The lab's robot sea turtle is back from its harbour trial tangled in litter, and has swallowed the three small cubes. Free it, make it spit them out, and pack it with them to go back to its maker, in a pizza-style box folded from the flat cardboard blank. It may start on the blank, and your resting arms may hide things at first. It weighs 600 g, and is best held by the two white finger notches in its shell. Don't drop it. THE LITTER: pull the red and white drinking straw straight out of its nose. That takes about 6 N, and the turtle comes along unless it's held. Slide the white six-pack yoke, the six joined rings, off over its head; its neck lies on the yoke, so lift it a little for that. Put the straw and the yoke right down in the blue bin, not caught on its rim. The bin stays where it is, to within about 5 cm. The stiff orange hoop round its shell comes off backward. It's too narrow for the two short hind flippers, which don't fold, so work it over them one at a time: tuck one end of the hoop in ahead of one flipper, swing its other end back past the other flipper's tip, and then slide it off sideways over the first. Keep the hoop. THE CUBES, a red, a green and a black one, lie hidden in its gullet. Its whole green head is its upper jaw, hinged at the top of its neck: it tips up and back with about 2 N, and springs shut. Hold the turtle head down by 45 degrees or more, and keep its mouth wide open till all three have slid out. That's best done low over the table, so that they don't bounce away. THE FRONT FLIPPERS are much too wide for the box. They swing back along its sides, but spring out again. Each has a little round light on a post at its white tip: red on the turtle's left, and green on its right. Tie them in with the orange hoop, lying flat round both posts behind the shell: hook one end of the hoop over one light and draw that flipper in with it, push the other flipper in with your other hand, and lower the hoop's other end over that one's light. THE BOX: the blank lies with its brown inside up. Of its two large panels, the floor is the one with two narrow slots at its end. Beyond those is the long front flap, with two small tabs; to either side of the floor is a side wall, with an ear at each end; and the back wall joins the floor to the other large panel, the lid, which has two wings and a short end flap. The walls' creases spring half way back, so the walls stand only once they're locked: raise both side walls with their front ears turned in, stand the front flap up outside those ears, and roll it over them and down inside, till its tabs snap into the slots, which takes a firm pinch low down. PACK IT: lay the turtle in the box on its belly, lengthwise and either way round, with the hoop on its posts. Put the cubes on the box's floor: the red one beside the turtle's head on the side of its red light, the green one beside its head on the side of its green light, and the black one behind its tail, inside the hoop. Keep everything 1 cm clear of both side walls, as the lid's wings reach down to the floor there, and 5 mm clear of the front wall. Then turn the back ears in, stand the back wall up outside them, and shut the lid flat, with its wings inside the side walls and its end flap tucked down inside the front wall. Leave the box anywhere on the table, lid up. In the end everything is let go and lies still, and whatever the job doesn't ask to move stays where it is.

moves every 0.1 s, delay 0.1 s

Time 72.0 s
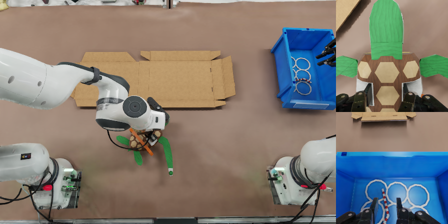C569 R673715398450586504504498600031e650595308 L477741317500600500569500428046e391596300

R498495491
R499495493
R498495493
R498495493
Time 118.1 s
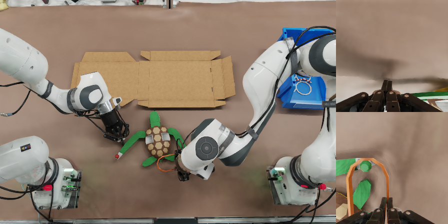C569 R510746279479598495525500403004e614640350 L450756307536566433588501548000e369610328

R479499493500509498497 L522495487
R479499493499509498497 L524496487
R479498494499509498497 L525496487
R479498495499510498497 L526496487498498499500
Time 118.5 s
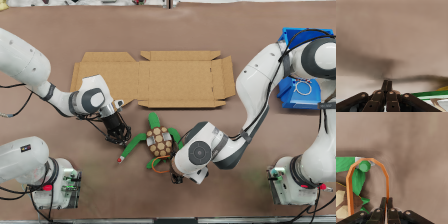C569 R504746277478598496519500402004e608641348 L453755303535566434588500547000e372610328

R479498497499510498497 L527496488497498499500
R479498498500510498497 L529496488497497498500
R479498498500511498497 L530496489497497498500
R479498499500511498497 L527496492497497497500
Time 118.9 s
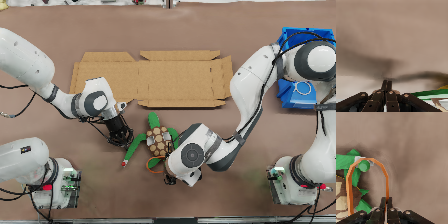C569 R499746276478597497512500401004e604642346 L455756301534567434589501546000e374610328

R478498499500511499497 L524496494496496497500
R478497499499510499497 L522495496496496497500
R477497500499510499497 L520495496495496497500
R477498501499510498497e482501489 L520495496495496497500
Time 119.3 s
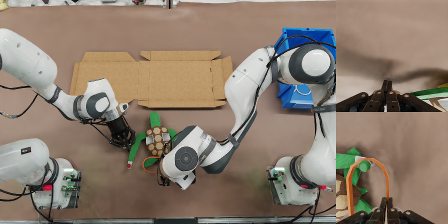C569 R494746275477597499504500400004e599643344 L457756300533568435589501546000e375610328

R477498502500510498497e482501489 L520495496495496497500
R483498502500508498497 L520495495495497497500
R484497502500507498497 L520495495495497497500
R486497502499507497497 L520495495495497497500
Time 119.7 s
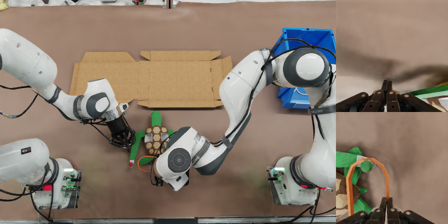C569 R487747275476597501498500400004e595643342 L457756300533568435589501546000e375610328

R487497503499507497497 L520495496495497497500
R490497502499506497497 L520495496495497497500
R491498501499506497497 L518495497496497497500
R492498500499506497497 L516496498496497497500
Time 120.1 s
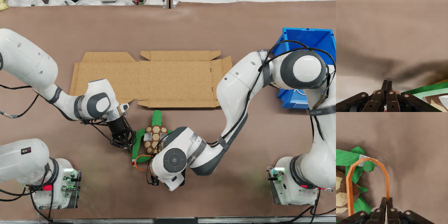C569 R484746276476597501495500400004e594644341 L458755300534567434589501546000e375611328

R491498500499507497497 L515496499497497497500
R490498500499507497497 L514496500497497497500
R492499500499506497497 L514496500497498497500
R495500499499505496497 L513497500497498497500
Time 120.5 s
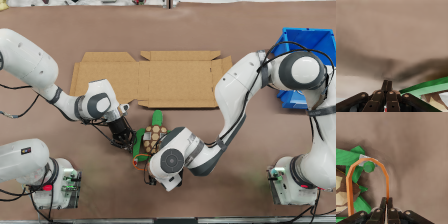C569 R482746277476597503492501400004e592644340 L459755299534566434588501547000e375611329

R498500499499504496497 L513497500497498498500
R499500499498504497497 L513497500497498498500
R499499499498503497497 L513497500497498498500
R499499499498503497497 L513497500497498498500
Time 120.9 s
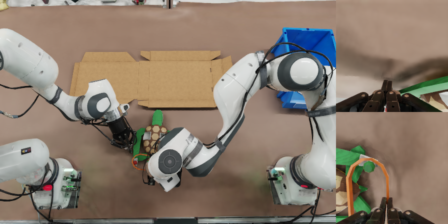C569 R482746277476597503491501400004e592644339 L459755299534566434588501547000e375611329

R499499499498503497497 L513497500497498498500
R499499499498503497497 L512497501498498498500
R499499499498503497497 L509497501498498498500
R500499498499503497497 L505498502
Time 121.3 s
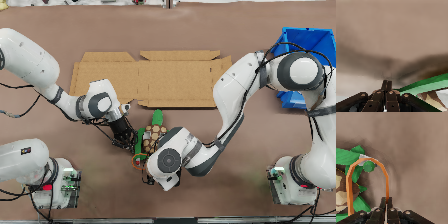C569 R481746277477597502490500401004e591644339 L461755299536565433588501548000e375612330

R500499498 L502499502
R500498498 L502499502
R500498498 L502499502
R500498499 L502499502
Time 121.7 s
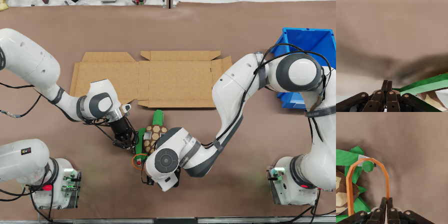C569 R481746277479598502489500401004e591645339 L461755299536564433588501548000e375612330

R500498499 L502499502
R500498499 L502499502
R500498499 L501499502
R500498499 L501499502
R500498499 L501499502
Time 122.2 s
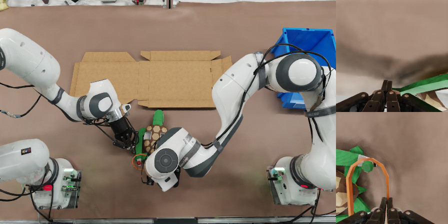C569 R481746277479598502489500401004e591645339 L462755299537564433587501548000e375612330

L501499502
hold
hold
hold
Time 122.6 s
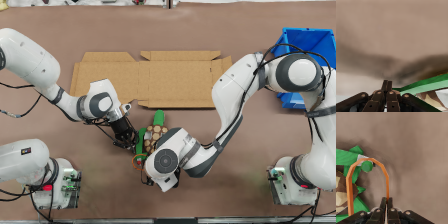C569 R481746276479598502488500401004e590645339 L462755299537564433587501549000e375613330

hold
hold
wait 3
R502503500500500499497
R504507499500501497497
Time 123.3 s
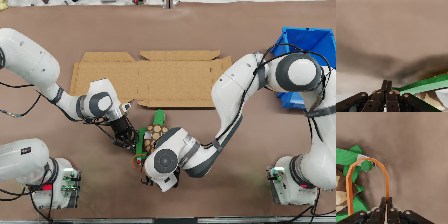C569 R481746276479598502488500401004e590645338 L462754299537564433587500549000e375613331

R504509499499501495497
R503510499499501493497
R500511499499500492497
R498512498498499492497
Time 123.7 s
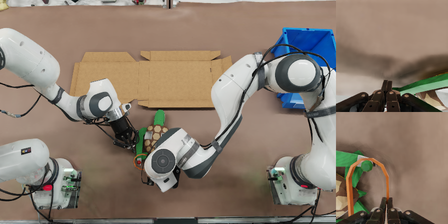C569 R483747277485599503485500401004e589645338 L462754299538564433587500549000e375613331

R497512498498498492497
R497513498498497492497
R497512499498497491497
R497512499498497491497
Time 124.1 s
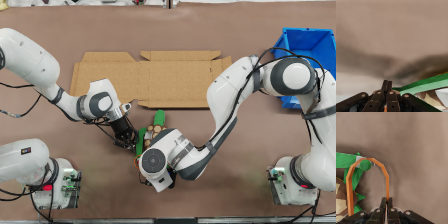C569 R483748276492600502484501401004e586647336 L462754299538564433587500549000e375613331

R496511500498497491497
R496511500498497492497
R496509500498497494497
R497508500499497497497
